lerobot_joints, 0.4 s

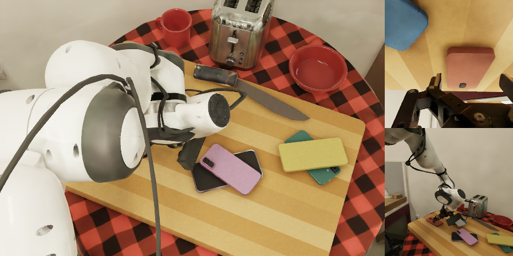R joints 29 48 -18 -110 82 129 -147, 538 235 78, -6 62 -78, -100 -9 0, 87. Camera 98 -146 1146, 43 21 -88, 44 -90 0
{"j1.pos": 29.4, "j2.pos": 48.0, "j3.pos": -17.7, "j4.pos": -109.7, "j5.pos": 82.3, "j6.pos": 128.8, "j7.pos": -147.1, "grip.pos": 99}

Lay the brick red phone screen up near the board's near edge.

{"j1.pos": 29.4, "j2.pos": 49.3, "j3.pos": -17.5, "j4.pos": -108.9, "j5.pos": 82.9, "j6.pos": 129.2, "j7.pos": -147.5, "grip.pos": 99}
